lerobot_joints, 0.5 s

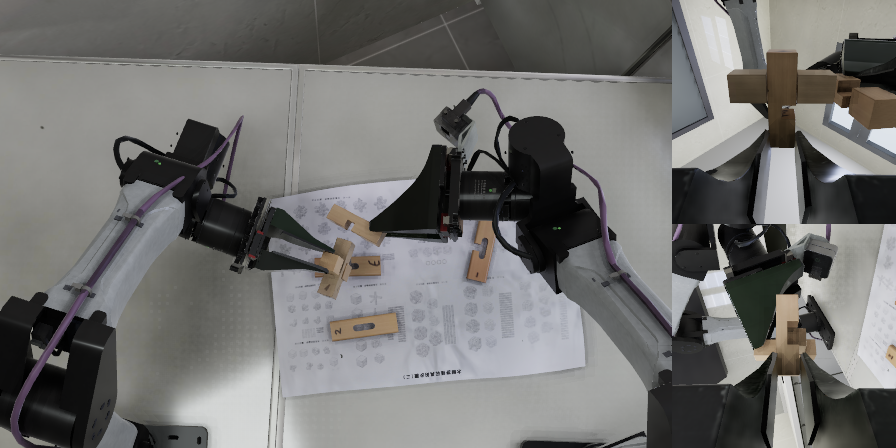R joints 23 100 57 12 -61 66, 294 -8 178, 4 97 -25, -7 -24 -97, 19. L joints -15 106 67 -61 78 -79, 246 65 195, -29 -94 -20, 96 -29 0, 19. Camera 146 42 1028, 17 1 -99, 4 -100 0
{"right_j1.pos": 22.6, "right_j2.pos": 100.3, "right_j3.pos": 56.9, "right_j4.pos": 12.4, "right_j5.pos": -61.4, "right_j6.pos": 65.6, "right_grip.pos": 21, "left_j1.pos": -15.1, "left_j2.pos": 105.8, "left_j3.pos": 66.9, "left_j4.pos": -61.4, "left_j5.pos": 78.0, "left_j6.pos": -79.5, "left_grip.pos": 22}

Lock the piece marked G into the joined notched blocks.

{"right_j1.pos": 24.2, "right_j2.pos": 98.7, "right_j3.pos": 53.7, "right_j4.pos": 17.7, "right_j5.pos": -60.0, "right_j6.pos": 69.5, "right_grip.pos": 0, "left_j1.pos": -15.1, "left_j2.pos": 105.8, "left_j3.pos": 66.9, "left_j4.pos": -61.4, "left_j5.pos": 78.0, "left_j6.pos": -79.5, "left_grip.pos": 0}
